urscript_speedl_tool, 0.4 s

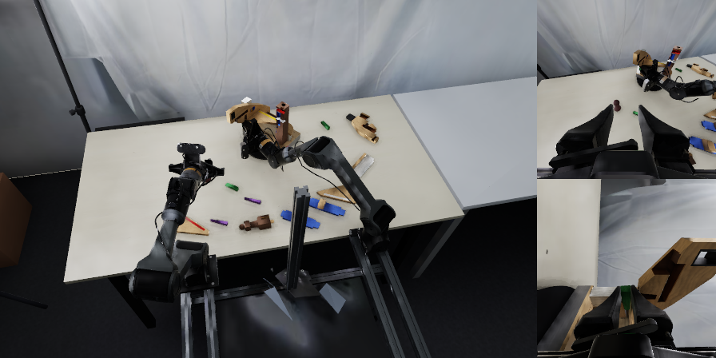R -92 1033 1108, -59 -2 81, -4 -100 -5, 15. L -207 882 781, 6 50 86, 100 2 -8, 37. Camera 1146, 0 78 63, 100 0 0

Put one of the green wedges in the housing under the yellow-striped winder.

speedl(in_tool([0.000, 0.000, 0.000, 0.00, 0.00, 0.00]), a=5) # right
rq_move(188) # right
speedl(in_tool([-0.001, 0.002, 0.001, 0.00, 0.00, 0.00]), a=5) # left
rq_move(159) # left
